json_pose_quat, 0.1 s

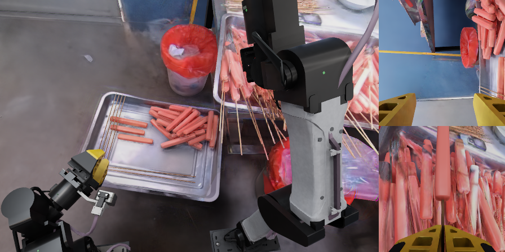R 330 -244 642, 70 -42 -58, -19 -89 42, 1. L 219 152 428, 73 -68 -5, -2 5 -100, 52. Camera -13 -8 995, 47 -11 -87, -12 -99 6
{"right": {"position": [0.330, -0.244, 0.642], "rotation": [0.237, 0.888, 0.000, 0.393], "gripper": 0.001}, "left": {"position": [0.219, 0.152, 0.428], "rotation": [0.284, -0.280, 0.668, -0.629], "gripper": 0.052}}

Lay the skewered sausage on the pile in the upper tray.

{"right": {"position": [0.331, -0.251, 0.640], "rotation": [0.252, 0.887, -0.016, 0.387], "gripper": 0.000}, "left": {"rotation": [0.283, -0.281, 0.668, -0.629]}}
